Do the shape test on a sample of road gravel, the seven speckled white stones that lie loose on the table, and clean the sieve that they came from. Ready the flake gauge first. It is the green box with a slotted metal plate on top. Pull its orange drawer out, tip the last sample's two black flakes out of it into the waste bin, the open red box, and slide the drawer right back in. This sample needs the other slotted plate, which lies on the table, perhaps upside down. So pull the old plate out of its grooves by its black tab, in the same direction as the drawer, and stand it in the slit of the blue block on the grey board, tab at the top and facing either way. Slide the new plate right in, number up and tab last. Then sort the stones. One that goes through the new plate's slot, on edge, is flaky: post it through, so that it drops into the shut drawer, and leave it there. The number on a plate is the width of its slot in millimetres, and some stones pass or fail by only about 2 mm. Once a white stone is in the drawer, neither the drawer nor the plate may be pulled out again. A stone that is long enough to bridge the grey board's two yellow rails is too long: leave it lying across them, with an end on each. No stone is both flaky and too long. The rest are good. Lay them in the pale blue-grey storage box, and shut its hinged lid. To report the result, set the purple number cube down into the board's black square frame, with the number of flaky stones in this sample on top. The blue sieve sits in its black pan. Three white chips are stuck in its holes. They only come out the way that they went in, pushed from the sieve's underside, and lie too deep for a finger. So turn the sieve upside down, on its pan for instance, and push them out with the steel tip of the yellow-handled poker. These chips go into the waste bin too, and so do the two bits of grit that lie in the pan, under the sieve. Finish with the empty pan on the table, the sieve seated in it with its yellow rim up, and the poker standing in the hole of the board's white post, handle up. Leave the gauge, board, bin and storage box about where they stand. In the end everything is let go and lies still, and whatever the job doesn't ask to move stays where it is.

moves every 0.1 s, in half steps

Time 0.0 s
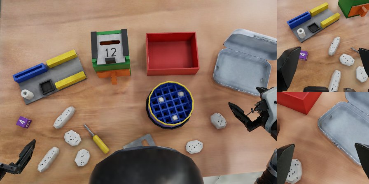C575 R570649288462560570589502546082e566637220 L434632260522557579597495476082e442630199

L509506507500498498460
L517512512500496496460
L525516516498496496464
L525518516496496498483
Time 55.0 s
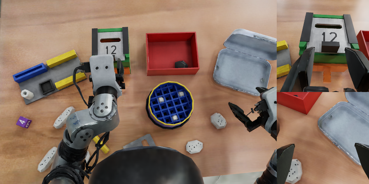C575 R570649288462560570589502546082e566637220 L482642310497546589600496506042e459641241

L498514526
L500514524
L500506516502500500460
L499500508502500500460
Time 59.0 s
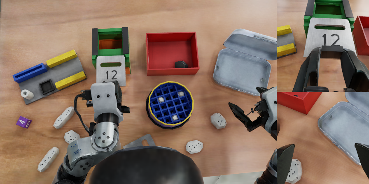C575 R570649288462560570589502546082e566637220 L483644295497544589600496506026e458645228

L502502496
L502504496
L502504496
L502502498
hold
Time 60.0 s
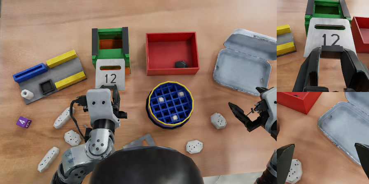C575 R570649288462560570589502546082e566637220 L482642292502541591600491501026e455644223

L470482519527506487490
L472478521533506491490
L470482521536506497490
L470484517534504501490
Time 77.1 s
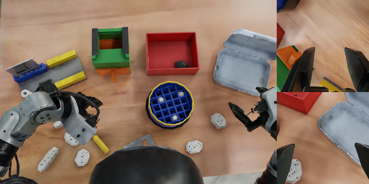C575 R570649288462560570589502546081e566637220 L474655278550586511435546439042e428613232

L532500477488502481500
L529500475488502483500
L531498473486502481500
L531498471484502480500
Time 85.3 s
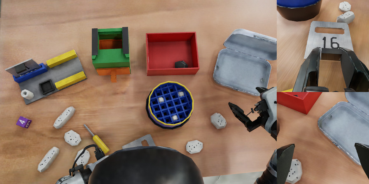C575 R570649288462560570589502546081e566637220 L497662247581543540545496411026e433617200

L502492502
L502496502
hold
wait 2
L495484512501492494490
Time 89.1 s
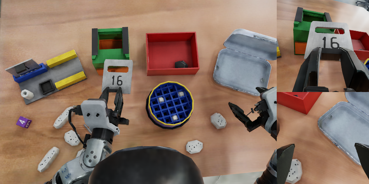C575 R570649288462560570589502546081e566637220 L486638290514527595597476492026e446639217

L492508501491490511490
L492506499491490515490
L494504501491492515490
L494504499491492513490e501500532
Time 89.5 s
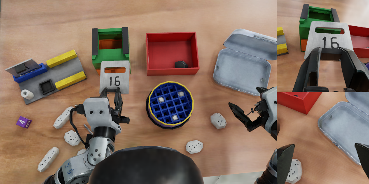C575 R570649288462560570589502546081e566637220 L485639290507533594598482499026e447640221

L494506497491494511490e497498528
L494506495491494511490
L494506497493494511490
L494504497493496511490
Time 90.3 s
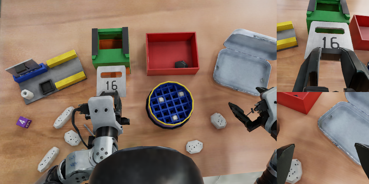C575 R570649288462560570589502546081e566637220 L484642288497543590600493506026e449640227

hold
L498498504
L498496504
L497496506
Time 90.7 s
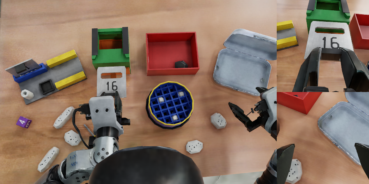C575 R570649288462560570589502546081e566637220 L484642288497544590600494506026e449641228

L498498504
hold
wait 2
L498498504
L497500508
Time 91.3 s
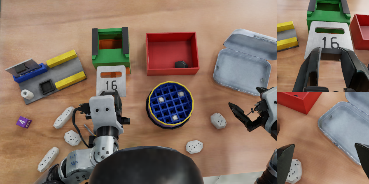C575 R570649288462560570589502546081e566637220 L483642288496543590600495507026e449641228

L499500510
L499500506
L501500506
L501500506
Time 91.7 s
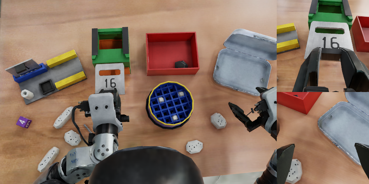C575 R570649288462560570589502546081e566637220 L483642290495543590600495508026e449641229

L501502508
L501502508e510506499
L501502508e512506499
L499500506
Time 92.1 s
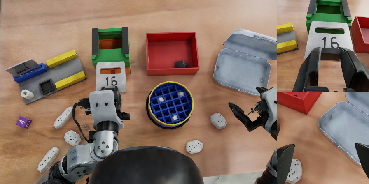C575 R570649288462560570589502546081e566637220 L483642291496543590600494507026e450641229

L497500506
L501500506
L503502506
L501502508
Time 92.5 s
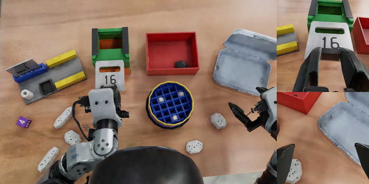C575 R570649288462560570589502546081e566637220 L483642292495543590600495507026e451641230

L501502508
L501500506
L501502506
L501502506
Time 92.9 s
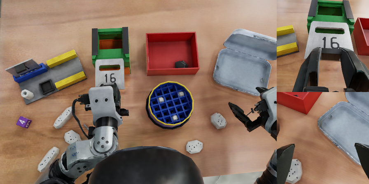C575 R570649288462560570589502546081e566637220 L482642293496543590600495507026e451641230

L501502508e510506501
L501500510e512506501
L499502510
L497502506
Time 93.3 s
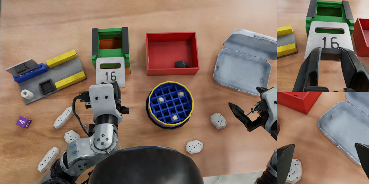C575 R570649288462560570589502546081e566637220 L483643295496543590600495507026e452642230

L499502506
L501502506
L501502508
L501502508
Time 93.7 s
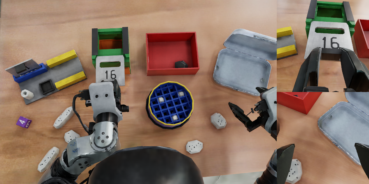C575 R570649288462560570589502546081e566637220 L483643296496543590600495507026e452642231

L499502508
L499502506
L501502506502502500490
L501502508
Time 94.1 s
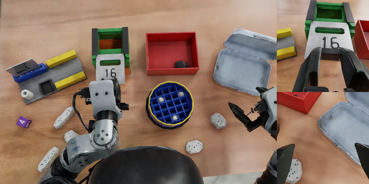C575 R570649288462560570589502546081e566637220 L483643297496542590600495506026e452642231

L499500508
L499500508
L499500508
L499500508
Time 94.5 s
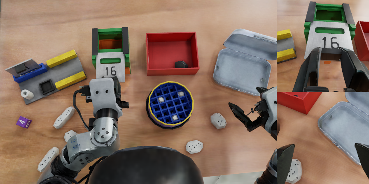C575 R570649288462560570589502546081e566637220 L483643298496542591600495506026e452641232

L499500508
L499500508
L499500508
L499500508
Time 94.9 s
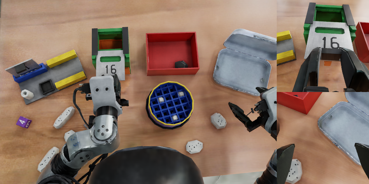C575 R570649288462560570589502546081e566637220 L482643300497542591600495506026e452641233

L499500508
L499500508
L499500508
L499500508
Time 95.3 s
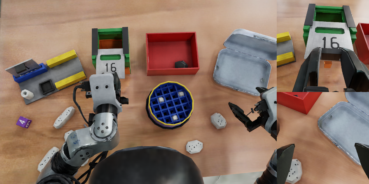C575 R570649288462560570589502546081e566637220 L482643301497542591600496506026e452641234

L501500508
L499500508
L499500508
L499500508
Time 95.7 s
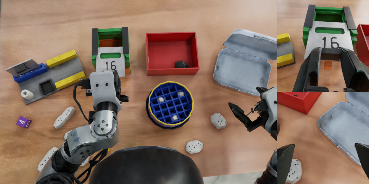C575 R570649288462560570589502546081e566637220 L482643302497542591600496506026e452641234

L499500506
hold
hold
hold
L500500504
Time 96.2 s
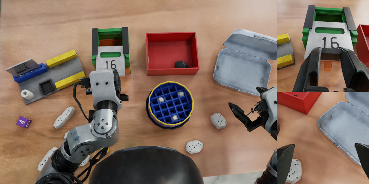C575 R570649288462560570589502546081e566637220 L482643303497542591600495506026e452641235

L499500506
L499500508
L499500508
L499500508
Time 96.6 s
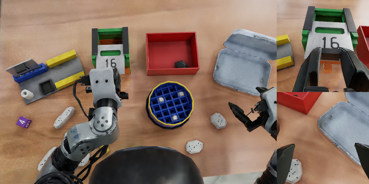C575 R570649288462560570589502546081e566637220 L482643304497542591600495506026e452640236

L499500508
L499500508502498500490
L499500508
L499500508
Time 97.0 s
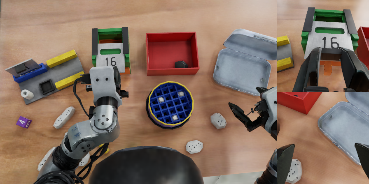C575 R570649288462560570589502546081e566637220 L482643305496542591600495506026e453640237

L499500510
L499500510
L500500500
L500500500
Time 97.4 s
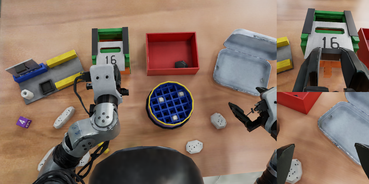C575 R570649288462560570589502546081e566637220 L482643306496542591600495507026e453640237

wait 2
L502500502
L501500506
L501500508
L500500500
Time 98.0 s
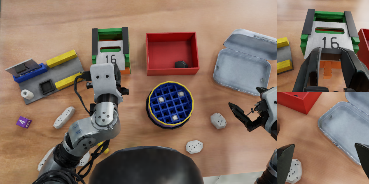C575 R570649288462560570589502546081e566637220 L482643307496541591600495507026e453640238

L500500500
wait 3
L500500496
L501500494
L501500494
L503500492
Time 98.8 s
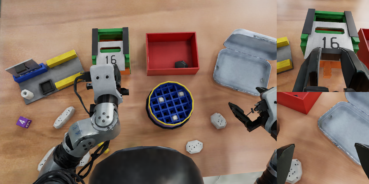C575 R570649288462560570589502546081e566637220 L482643306496541591600495507026e453640237

L501498492
L501498490
L501498492
L501498494
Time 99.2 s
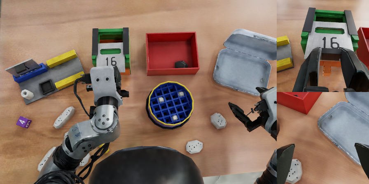C575 R570649288462560570589502546081e566637220 L482643305496541591600495507026e453640236

hold
hold
hold
hold
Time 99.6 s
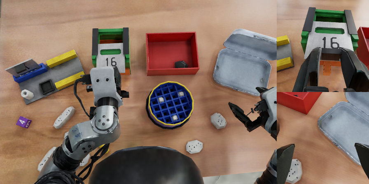C575 R570649288462560570589502546081e566637220 L483643305496541591600495507026e453640236

L500498502
L499498506
L499498508
L499498510
L499500510
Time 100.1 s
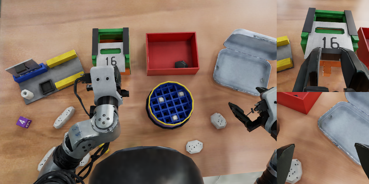C575 R570649288462560570589502546081e566637220 L482643305496542591600495507026e453640237

L499500510
L499498510
L499498510
L499498512
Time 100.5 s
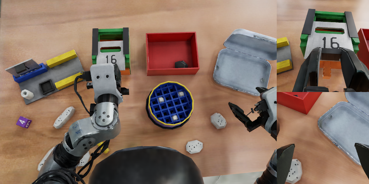C575 R570649288462560570589502546081e566637220 L482643307496542591600495507026e453640238

L499498510
L499498510502502500490
L499498510
L499498512
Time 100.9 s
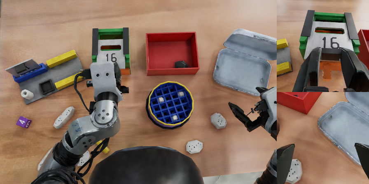C575 R570649288462560570589502546081e566637220 L482643308497541591600495506026e453640238

L497498512
L497498512
L499498512
L500500500
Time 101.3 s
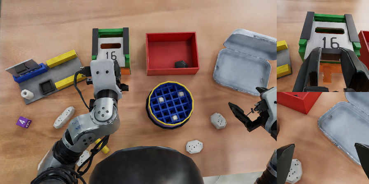C575 R570649288462560570589502546081e566637220 L482643309497541591600495506026e453639239

L500500500
hold
hold
hold
L502500504
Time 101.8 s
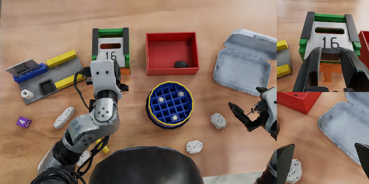C575 R570649288462560570589502546081e566637220 L482643309497541591600495506026e453639239

L499500506
L499500510
L500500500
L500500500
